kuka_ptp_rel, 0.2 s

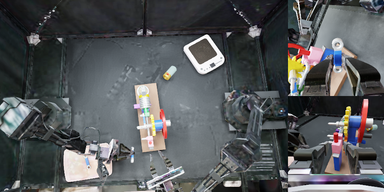R joints 46 47 -23 -68 107 -56, -188 -22 153, 91 35 -22, 35 -93 -5, 29. L joints -38 11 55 -33 -52 73, -184 83 102, -18 -94 -29, -47 34 -81, 11. Camera -158 24 1053, 23 -1 -97, -4 -100 0

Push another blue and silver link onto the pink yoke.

R: GRIP(29.6)
L: PTP_REL {A1 0.85, A2 2.60, A3 1.25, A4 -1.73, A5 -8.92, A6 1.75}
L: GRIP(0.0)
